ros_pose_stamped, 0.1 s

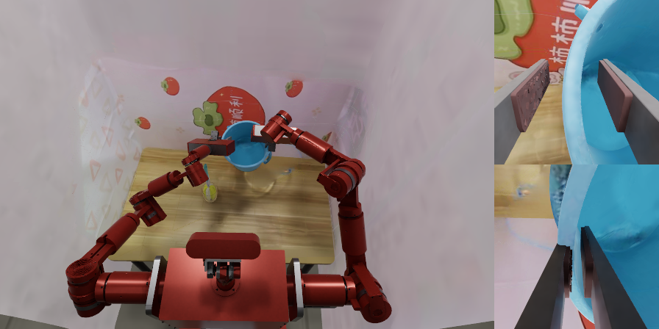R 579 -137 322, 36 8 -93, -1 100 9, 6. L 604 41 324, 76 -32 -57, -23 -94 24, 39. Camera -159 -37 1264, 56 -1 -83, 1 -100 2
right_pose: {position: {x: 0.5792, y: -0.1372, z: 0.3224}, orientation: {x: 0.001, y: 0.982, z: 0.043, w: 0.185}}
right_gripper: {position: 0.0056}
left_pose: {position: {x: 0.6042, y: 0.0411, z: 0.3238}, orientation: {x: 0.884, y: -0.049, z: 0.437, w: 0.159}}
left_gripper: {position: 0.0389}

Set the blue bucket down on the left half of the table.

right_pose: {position: {x: 0.5790, y: -0.1371, z: 0.3224}, orientation: {x: 0.000, y: 0.982, z: 0.043, w: 0.185}}
right_gripper: {position: 0.0000}
left_pose: {position: {x: 0.6048, y: 0.0405, z: 0.3226}, orientation: {x: 0.884, y: -0.050, z: 0.438, w: 0.157}}
left_gripper: {position: 0.0302}
